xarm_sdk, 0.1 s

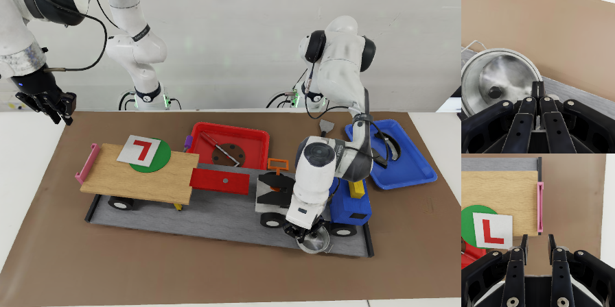R 540 -478 387, 0 -1 -100, -15 -99 1, 28. L 774 173 97, 26 6 -96, 20 -98 -1, 3. Camera 1029 -78 907, -58 5 -81, 4 100 3
right.set_servo_cartesian([539.7, -478.2, 387.2, 179.6, 0.1, -8.7])
right.set_gripper_position(271)
left.set_servo_cartesian([773.7, 173.1, 97.0, -179.4, -15.3, 11.1])
left.set_gripper_position(27)

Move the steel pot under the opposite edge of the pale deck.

right.set_servo_cartesian([539.8, -478.4, 387.3, 179.6, 0.1, -8.7])
right.set_gripper_position(268)
left.set_servo_cartesian([794.0, 168.2, 140.0, -179.8, -15.2, 9.8])
left.set_gripper_position(5)
